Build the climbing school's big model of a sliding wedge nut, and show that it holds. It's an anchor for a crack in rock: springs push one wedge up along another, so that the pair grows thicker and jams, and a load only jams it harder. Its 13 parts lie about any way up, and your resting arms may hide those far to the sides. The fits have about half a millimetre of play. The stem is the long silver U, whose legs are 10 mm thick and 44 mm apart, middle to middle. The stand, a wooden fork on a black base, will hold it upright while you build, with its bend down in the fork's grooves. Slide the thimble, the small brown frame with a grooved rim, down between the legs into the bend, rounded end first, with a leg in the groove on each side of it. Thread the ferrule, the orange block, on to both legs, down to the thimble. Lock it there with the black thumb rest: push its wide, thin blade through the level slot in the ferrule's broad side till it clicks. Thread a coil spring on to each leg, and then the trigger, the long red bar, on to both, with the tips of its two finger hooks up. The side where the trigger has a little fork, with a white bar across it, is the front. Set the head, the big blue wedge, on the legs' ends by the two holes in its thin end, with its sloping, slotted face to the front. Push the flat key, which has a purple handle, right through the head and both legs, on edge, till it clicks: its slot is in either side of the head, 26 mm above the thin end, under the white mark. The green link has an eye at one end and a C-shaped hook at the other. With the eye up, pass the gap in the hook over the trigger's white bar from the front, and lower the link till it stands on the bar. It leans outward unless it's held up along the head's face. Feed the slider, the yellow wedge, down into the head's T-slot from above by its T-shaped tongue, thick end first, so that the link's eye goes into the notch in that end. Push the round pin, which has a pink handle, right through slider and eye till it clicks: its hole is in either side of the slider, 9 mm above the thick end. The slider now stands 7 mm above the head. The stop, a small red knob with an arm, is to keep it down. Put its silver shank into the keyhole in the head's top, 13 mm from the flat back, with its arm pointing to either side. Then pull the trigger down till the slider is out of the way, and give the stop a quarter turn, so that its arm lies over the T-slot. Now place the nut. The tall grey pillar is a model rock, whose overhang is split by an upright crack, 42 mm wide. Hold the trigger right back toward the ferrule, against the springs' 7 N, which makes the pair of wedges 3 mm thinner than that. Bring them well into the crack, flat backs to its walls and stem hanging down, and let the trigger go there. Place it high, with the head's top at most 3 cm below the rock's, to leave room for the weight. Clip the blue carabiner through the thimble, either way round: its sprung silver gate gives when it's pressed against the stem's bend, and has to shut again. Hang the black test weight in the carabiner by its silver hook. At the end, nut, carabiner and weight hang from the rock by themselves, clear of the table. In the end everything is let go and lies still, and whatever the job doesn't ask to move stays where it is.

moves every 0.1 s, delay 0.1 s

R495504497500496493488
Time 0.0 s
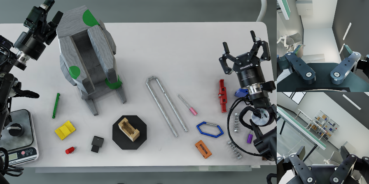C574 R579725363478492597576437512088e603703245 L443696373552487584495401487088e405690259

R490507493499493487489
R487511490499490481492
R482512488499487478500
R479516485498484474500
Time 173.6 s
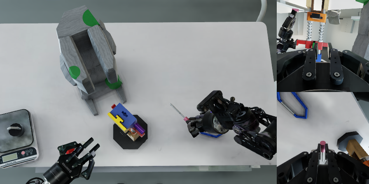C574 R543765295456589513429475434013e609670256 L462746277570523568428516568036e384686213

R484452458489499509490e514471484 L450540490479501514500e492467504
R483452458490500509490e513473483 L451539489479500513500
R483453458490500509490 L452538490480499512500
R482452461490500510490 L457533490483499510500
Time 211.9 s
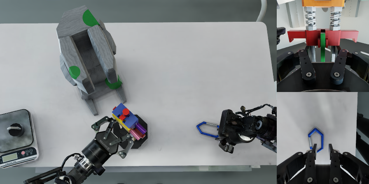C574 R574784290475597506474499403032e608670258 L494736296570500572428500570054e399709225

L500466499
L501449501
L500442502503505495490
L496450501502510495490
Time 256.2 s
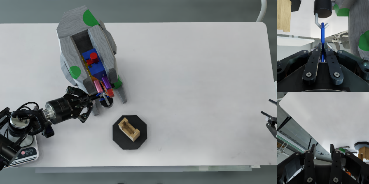C574 R599733304462574556448533421039e624649218 L467755319576548543451500587008e394691245

L505500504
L504500503
L505499504e502496507
L506500504e503496508
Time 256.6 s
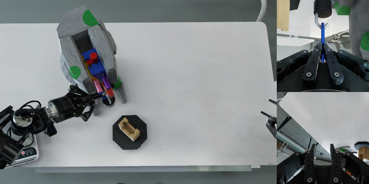C574 R599733304462574556448533421039e624649218 L468756320576549543450501587008e395691246

L505497505
L503497503
L501498502
hold
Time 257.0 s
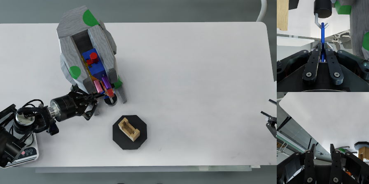C574 R599733304462574556448533421039e624649218 L470755321576548543451500587008e396691248

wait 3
L501504501
L501509501
L501508499
L501508498
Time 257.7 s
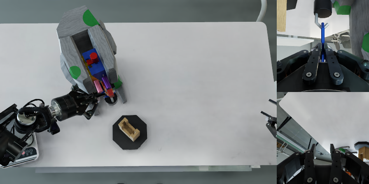C574 R599733304462574556448533421039e624649218 L470757321576548544450500587008e396692248

L501508499
L501509498
L501509498
L501509498500500499494
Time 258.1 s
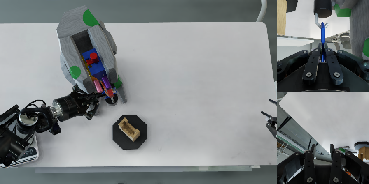C574 R599733304462574556448533421039e624649218 L471759322576548544450500587008e398693248

L501509498
L500507498
L499504498e501497503
L499503497e500497503
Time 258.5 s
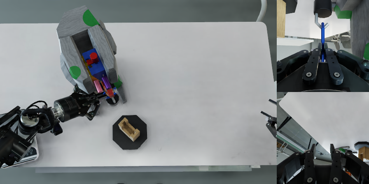C574 R599733304462574556448533421039e624649218 L471761322577546544450500587008e399695249

L499503497
L499503497
L499503497
L499503498
